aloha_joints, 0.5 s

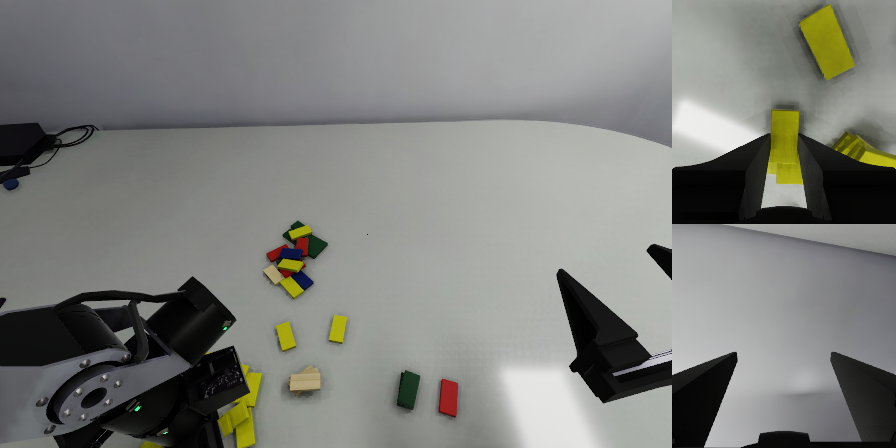R joints 14 5 2 0 2 -6, 236 -238 230, 98 21 -3, -21 97 -12, 88. L joints -36 82 28 -30 2 24, 156 165 21, 6 -10 -99, 88 48 0, 20. Camera 56 5 474, 70 3 -71, 1 -100 -3
[-0.630, 1.424, 0.491, -0.530, 0.035, 0.426, 0.23, 0.250, 0.082, 0.039, 0.005, 0.039, -0.110, 1.00]

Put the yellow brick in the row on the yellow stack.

[-0.613, 1.429, 0.547, -0.612, 0.034, 0.357, 0.11, 0.250, 0.082, 0.039, 0.005, 0.039, -0.110, 1.00]
